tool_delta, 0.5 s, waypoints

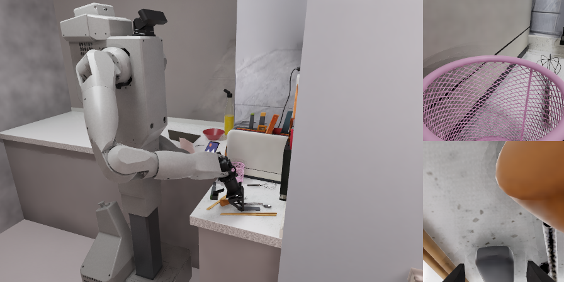R 134 698 1070, 41 91 -6, 16 0 99, 43. L 122 660 1339, 100 6 7, 7 -1 -100, 88. Camera 717, 0 34 94, 100 0 0

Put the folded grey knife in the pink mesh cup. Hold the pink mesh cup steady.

R507501502497501492490 L497500500500499500501
